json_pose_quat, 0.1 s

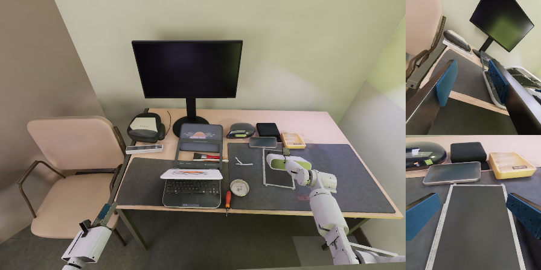R 685 -407 75, 81 -16 -57, -19 -98 0, 88. L 419 339 123, 98 -22 -5, -15 -80 58, 42. Base. Camera 59 -1 816, 73 -3 -68, -4 -100 0
{"right": {"position": [0.685, -0.407, 0.075], "rotation": [0.044, 0.882, -0.085, 0.461], "gripper": 0.088}, "left": {"position": [0.419, 0.339, 0.123], "rotation": [0.278, 0.712, 0.144, 0.629], "gripper": 0.042}, "base": [0.000, 0.000, 0.000]}

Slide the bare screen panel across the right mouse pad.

{"right": {"position": [0.684, -0.407, 0.063]}, "left": {"position": [0.418, 0.339, 0.110], "rotation": [0.278, 0.712, 0.144, 0.628], "gripper": 0.041}}
